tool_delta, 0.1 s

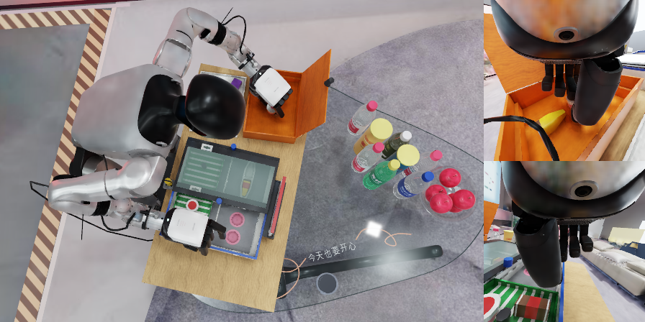R -83 1179 108, 33 93 -14, 94 -34 -7, 49, tips 7 80 205, -10 182 199, -14 78 131, -32 79 122, -52 87 115. L 106 1264 532, -16 96 -24, -64 9 77, 32, tips -56 -89 194, -71 -171 185, -50 -79 119, -66 -79 108, -83 -83 96. Camera 1457, 0 96 27, 100 0 0

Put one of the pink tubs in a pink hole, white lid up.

R500500500500500500508t500500500i500499500l500500500 L501502502499500500468m500500500
